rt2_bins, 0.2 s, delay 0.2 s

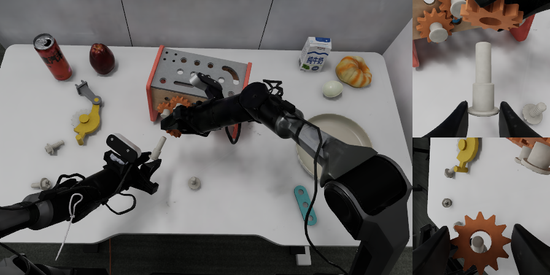R 337 59 161, 4 78 -62, 19 -61 -77, 51. L 269 111 114, 61 -52 -60, -57 -81 14, 24. Camera -2 -5 851, 41 -1 -91, 3 -100 3

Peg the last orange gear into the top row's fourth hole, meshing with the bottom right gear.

0 128 128 128 128 128 128 231 128 128 128 129 128 128 255
